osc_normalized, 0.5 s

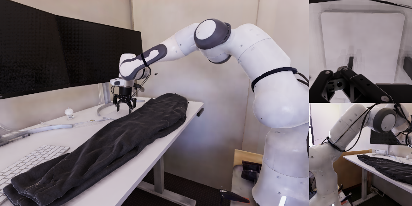R 743 -151 17, 15 5 -99, -97 -17 -16, 79. Camera 148 534 297, 47 -85 -25, -88 -47 -4

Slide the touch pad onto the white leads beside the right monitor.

[0.001, -0.001, -0.035, 0.009, 0.002, 0.004, -0.81]
